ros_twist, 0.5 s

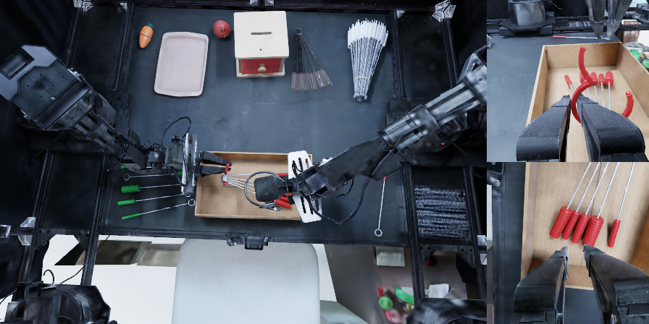R -202 -81 110, 0 22 -98, 98 20 4, 13. L -139 75 95, 0 -100 -10, -100 0 1, 5. Camera -312 20 831, 25 2 -97, 4 -100 -1

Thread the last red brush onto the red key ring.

right_twist: {linear: {x: -0.040, y: -0.264, z: -0.039}, angular: {x: -0.20, y: -0.12, z: 1.08}}
right_gripper: {position: 0.014}
left_twist: {linear: {x: 0.000, y: 0.000, z: 0.000}, angular: {x: 0.00, y: 0.00, z: 0.00}}
left_gripper: {position: 0.000}
